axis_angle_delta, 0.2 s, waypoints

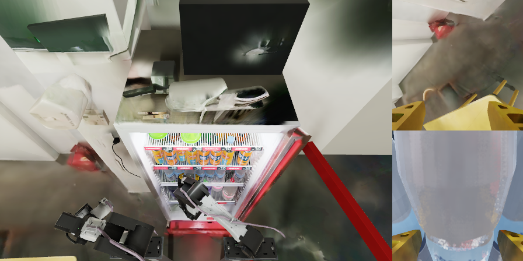R 381 32 303, 98 -9 -17, -10 -100 -1, 66. L 124 441 490, 51 34 -79, -50 -63 -59, 54. Camera -99 -22 1448, 57 1 -82, 1 -100 -1

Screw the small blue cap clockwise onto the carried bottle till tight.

right position: -2.6 0.1 0.0; rotation: -0.70 0.40 -0.59 0.8; gripper: 8.0
left position: -2.3 0.7 -2.7; rotation: -0.45 -0.44 0.78 12.9; gripper: 5.4
